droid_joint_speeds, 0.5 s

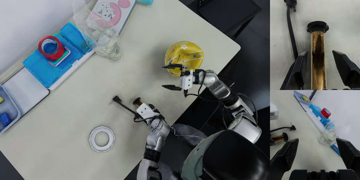R joints -7 -36 -13 -23 2 8 45, 316 -158 197, 79 57 -22, 58 -57 59, 73. L joints -38 15 -56 4 -80 15 60, 303 -38 34, 65 -21 -73, -4 -97 24, 46. Camera 189 139 977, 21 -21 -95, -72 -70 -1

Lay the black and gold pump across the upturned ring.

[0.00, 0.00, 0.00, 0.00, 0.00, 0.00, 0.00, 0.10, 0.01, -0.02, -0.03, 0.08, 0.03, -0.04, -0.07, 0.44]
